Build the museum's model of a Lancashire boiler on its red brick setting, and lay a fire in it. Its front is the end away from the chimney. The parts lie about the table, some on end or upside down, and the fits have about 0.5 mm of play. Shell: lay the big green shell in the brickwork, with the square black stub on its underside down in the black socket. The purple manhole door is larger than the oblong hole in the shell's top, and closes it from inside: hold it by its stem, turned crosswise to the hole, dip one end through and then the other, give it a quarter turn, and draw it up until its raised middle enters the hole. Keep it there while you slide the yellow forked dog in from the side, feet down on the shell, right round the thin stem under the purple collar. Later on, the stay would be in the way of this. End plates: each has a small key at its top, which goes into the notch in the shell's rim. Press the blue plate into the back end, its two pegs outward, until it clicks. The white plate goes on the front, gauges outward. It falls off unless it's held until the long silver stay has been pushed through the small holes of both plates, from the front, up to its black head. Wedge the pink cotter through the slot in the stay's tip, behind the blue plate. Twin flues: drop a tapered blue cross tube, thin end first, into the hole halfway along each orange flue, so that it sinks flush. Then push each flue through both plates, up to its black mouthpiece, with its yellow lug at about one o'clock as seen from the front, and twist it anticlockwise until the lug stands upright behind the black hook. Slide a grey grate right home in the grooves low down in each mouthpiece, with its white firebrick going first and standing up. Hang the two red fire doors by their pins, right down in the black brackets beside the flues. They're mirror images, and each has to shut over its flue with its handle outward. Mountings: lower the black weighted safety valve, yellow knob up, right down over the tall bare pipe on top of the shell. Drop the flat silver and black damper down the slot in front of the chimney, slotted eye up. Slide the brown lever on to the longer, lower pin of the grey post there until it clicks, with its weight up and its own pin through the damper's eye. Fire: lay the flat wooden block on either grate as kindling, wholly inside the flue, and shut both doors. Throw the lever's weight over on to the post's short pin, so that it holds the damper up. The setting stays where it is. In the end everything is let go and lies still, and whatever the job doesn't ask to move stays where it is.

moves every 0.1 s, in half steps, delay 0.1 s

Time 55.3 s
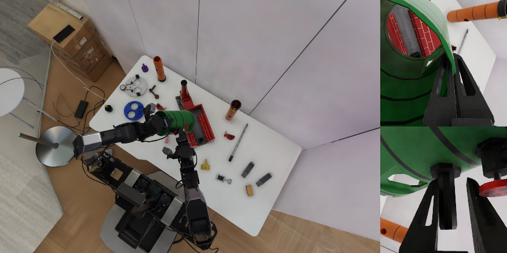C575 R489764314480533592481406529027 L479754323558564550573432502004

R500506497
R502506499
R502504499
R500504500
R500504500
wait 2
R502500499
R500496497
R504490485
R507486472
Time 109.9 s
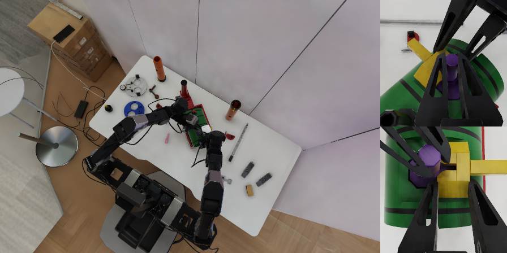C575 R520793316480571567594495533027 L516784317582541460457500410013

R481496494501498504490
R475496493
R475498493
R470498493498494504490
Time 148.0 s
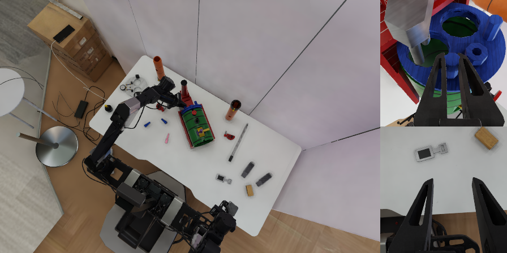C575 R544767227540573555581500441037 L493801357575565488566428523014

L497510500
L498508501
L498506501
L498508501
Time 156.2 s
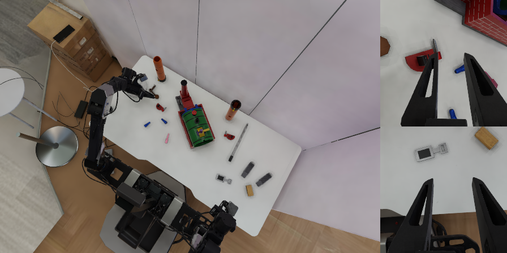C575 R544767227540573555581500441037 L444805374582557491534439428026

L405532533541512492500
L404532531541512492500
L405532526542512494500
L405534523544510495500
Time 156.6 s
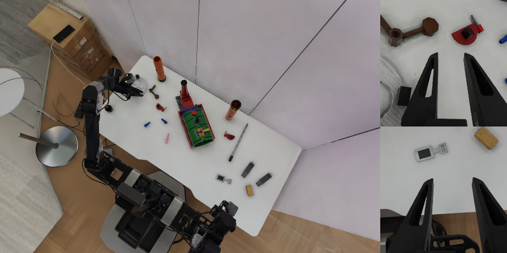C575 R544767227540573555581500441037 L426811381584554499521465409026

L413534517544510495500
L421536514542510496500
L450526510529506499500
L475516506516502498500
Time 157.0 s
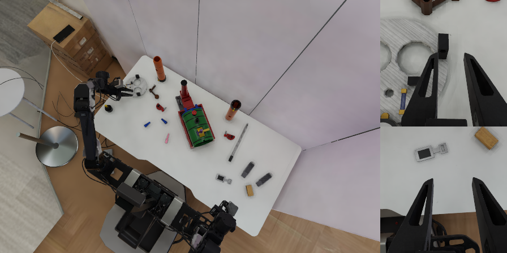C575 R544767227540573555581500441037 L410818384586551508512495401026

L497504502509502498500
L508500501
L507498500
L506498498
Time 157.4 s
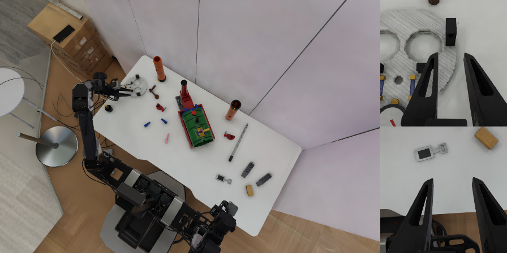C575 R544767227540573555581500441037 L407819385586550511512501401026

L506498498
L506498498
L506498498
L504498499
hold
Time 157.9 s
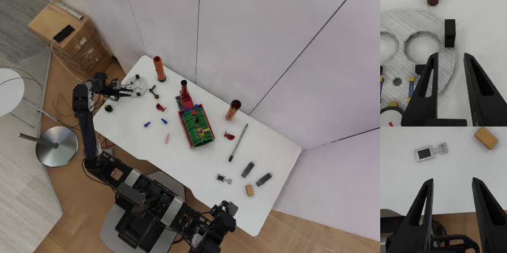C575 R544767227540573555581500441037 L408819385586550510512500401026

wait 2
L520508503500500500507
L535516504501498502507
L533514501501500502505
L528514497
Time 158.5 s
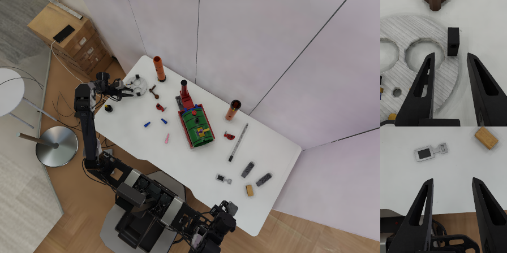C575 R544767227540573555581500441037 L412821386586550511512500401032

L522512503
L518516501
L517514500
L513514498
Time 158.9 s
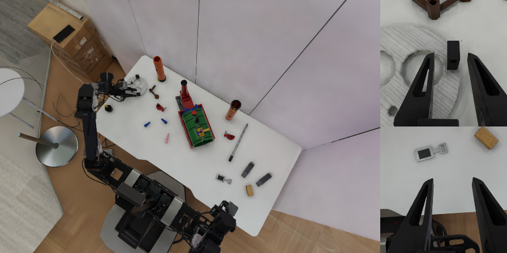C575 R544767227540573555581500441037 L416822387586550512513501401033

L512512499
L510512500
L513514501
L513514501
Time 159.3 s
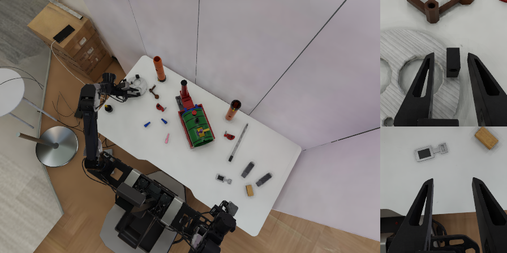C575 R544767227540573555581500441037 L419823387586550512512501401033

L509510498
L502508499
L497506500
L497506500
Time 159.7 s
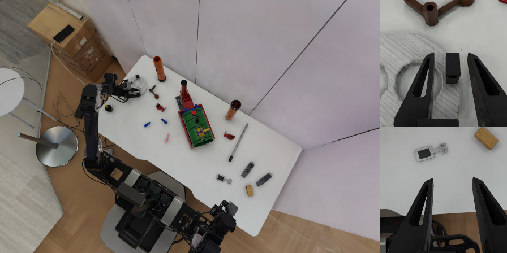C575 R544767227540573555581500441037 L421824387586550511512501401033

L497504500
L497504500
L497504500
hold
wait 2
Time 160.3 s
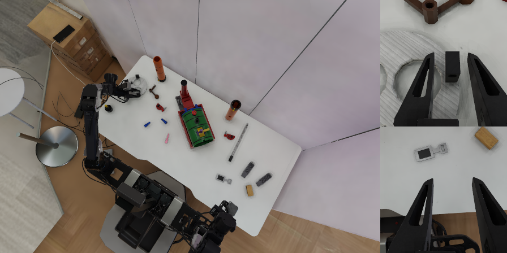C575 R544767227540573555581500441037 L420825387586550511512501401033

L500500500500500500467
L500500500500500500467
L500500500500500500480
L500500500500500500489
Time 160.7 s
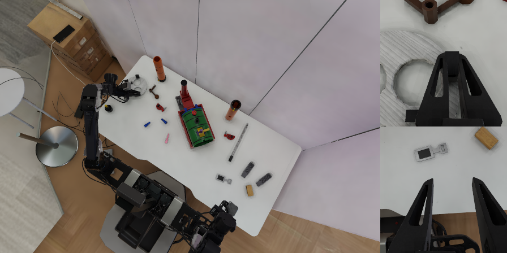C575 R544767227540573555581500441037 L420825387586550511512501401012

L500500500500502500489
L500500500500500500489
hold
hold
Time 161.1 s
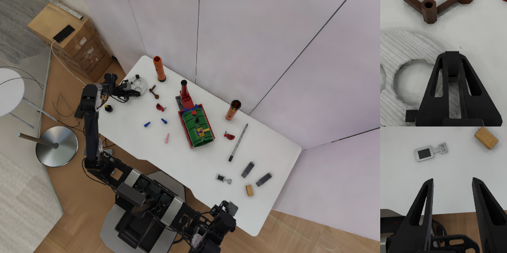C575 R544767227540573555581500441037 L420825387586550511512501401012

hold
hold
R506492515502500499509 L504474499503502500490
R511484529502500496509 L509448498507506500490
R515468554507498490505 L534424482519516499490
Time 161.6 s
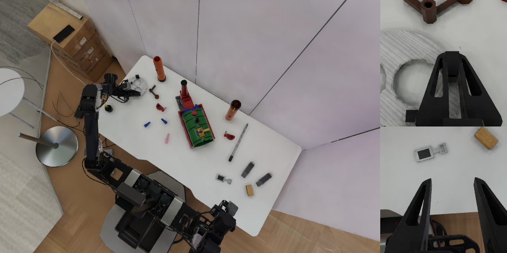C575 R544767228541573555581500441042 L420824386586551510512500401012

R514454569511498484500 L561410472533528498490
R504442586517496483500 L582410452540538498490
R494438596521496485500 L586418441541540495490
R479438600523494488500 L583426434541540495490
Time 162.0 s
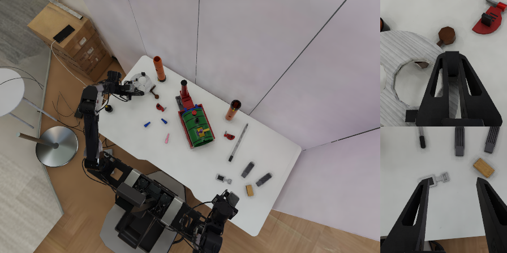C575 R547758241548563560580497440045 L431810380587549504493521402012

R468438598524494489500 L582430429542540496490
R456438595528496491500 L584434428542538496490
R444440593530496493500 L588438427543536498490
R431444585528494497500 L591444428543534501490
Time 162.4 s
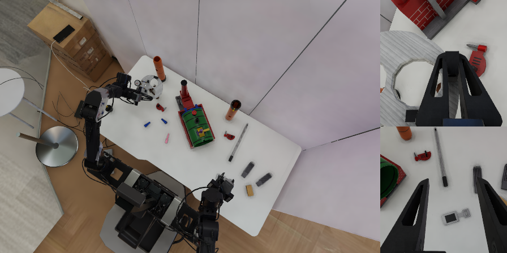C575 R541745259552548571580502440045 L446799367588548494470546417012

R423446581530494500500 L595448427541532502490
R414446576532494503500 L600448426540528500490
R408450570532494506500 L600448426542524499490
R405456563530492507500 L599446422540522498490
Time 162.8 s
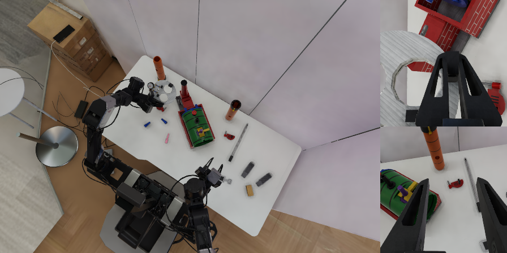C575 R528735273551532580580515442045 L464792354585553492454564439012

R404460558529492509500 L597442419539520496490
R430474544520494507500 L591438415537520493490
R457486532512496506500 L588434410536518488490
R486492515507500502500 L581430408534516485490
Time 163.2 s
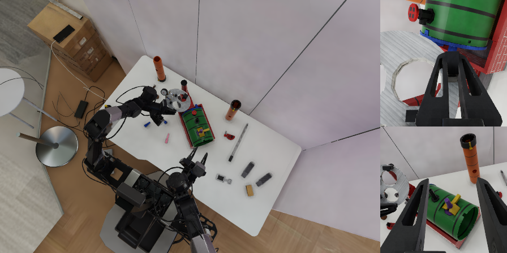C575 R513729283547521586581528449045 L482783340584554495449577462012

R500490507 L576428401531516485490
R504494502 L566424397527514483490
R503496500 L562422395526512481490
L552424389523510481490
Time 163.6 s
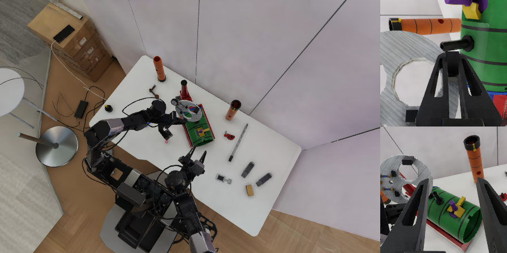C575 R512728284547519586581530449045 L495772322588547499453587483012

L549428384520510480490
L539440384515510484490
L533448386512508486490
L520464416507506490490
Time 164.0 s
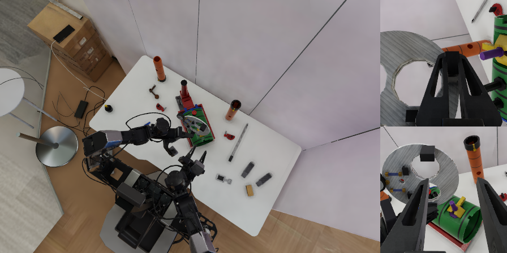C575 R512728284547519586581530449045 L504762302592539501461592496012

L513476441504504492490
L506486471
L503490483
L501490492
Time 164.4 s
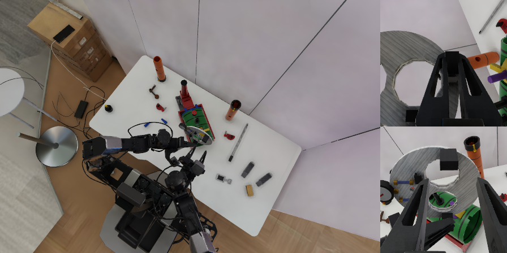C575 R512728284547519586581530449045 L507759293593536500464593499012

L501490494
L500488497
L500488497
L500490497
L500490497
L500490497
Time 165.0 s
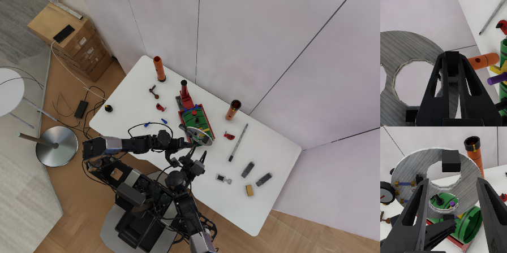C575 R512728284547519586581530449045 L507759292593536500464593499012

L499492498
L500496500
hold
hold
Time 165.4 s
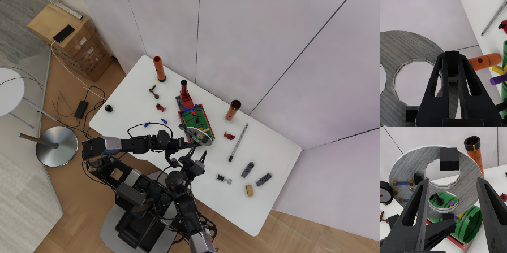C575 R512728284547519586581530449045 L507758292594535500465594500012

hold
R510502520
R517504537503498500500
R517506533
R515512527
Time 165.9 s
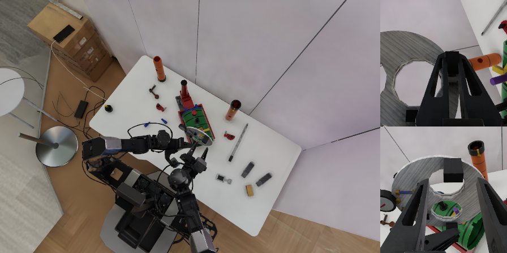C575 R514726288546517587581532451045 L507758292594535500465594500012

R512512523
R512512523
R510510520
R508506514
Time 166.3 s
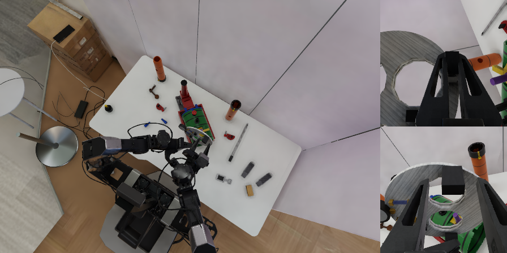C575 R516728292546517587581532451045 L507758292594535500465594500012

R507504512
R508504514
R506506515
R508508514
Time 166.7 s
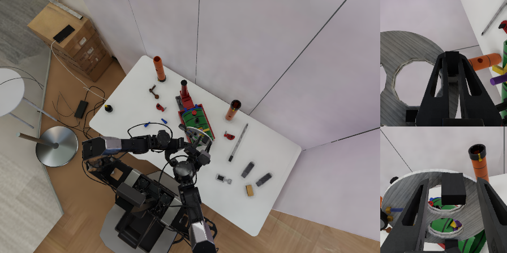C575 R518728295546517587581532451045 L507758292594535500465594500012

R504506509
R502504506
hold
hold
